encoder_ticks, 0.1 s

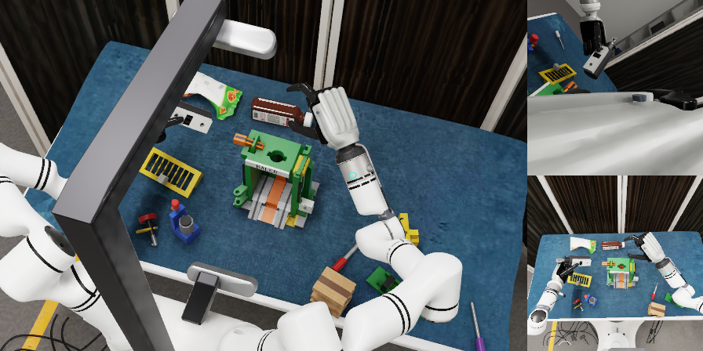R joints 43 -86 36 -74 -105 62 36, 481 -46 380, 3 96 -30, 55 23 80, 60, tips -14 65 143, -27 139 142, -27 81 80, -45 84 77, -63 89 72. L joints -37 -67 -32 -120 6 61 -24, 474 214 255, 63 -76 15, 72 50 -49, 55, tips 12 66 143, 25 137 142, 30 85 81, 49 88 78, 67 93 74. Camera -295 -242 1502, 47 16 -87, 31 -95 0
2534,1067,2454,1203,852,2758,2456,60,-14,65,143,-27,139,142,-27,81,80,-45,84,77,-63,89,72,1627,1280,1683,679,2119,2739,1772,55,12,66,143,25,137,142,30,85,81,49,88,78,67,93,74

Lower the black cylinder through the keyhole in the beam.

2582,1013,2449,1282,834,2790,2496,68,-14,65,143,-27,138,142,-27,81,80,-45,84,77,-63,89,72,1644,1278,1659,689,2143,2690,1740,34,12,66,143,25,137,142,30,85,81,49,88,78,67,93,74
